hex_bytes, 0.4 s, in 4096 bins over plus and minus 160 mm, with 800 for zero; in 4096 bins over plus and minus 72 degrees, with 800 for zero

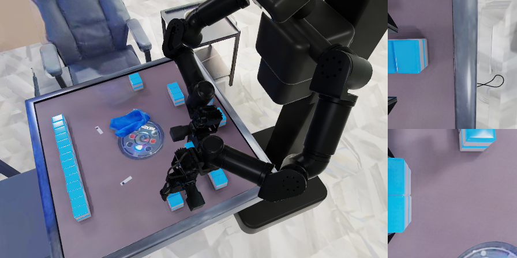R -2 1017 596, -24 97 -9, -36 0 93, 73. L -75 1014 411, -23 97 -10, -88 -25 -40, 75. Camera 1116, 0 82 57, 100 0 0

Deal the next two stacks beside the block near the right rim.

84BBE88188067FE7F177E8008008008008008004BC
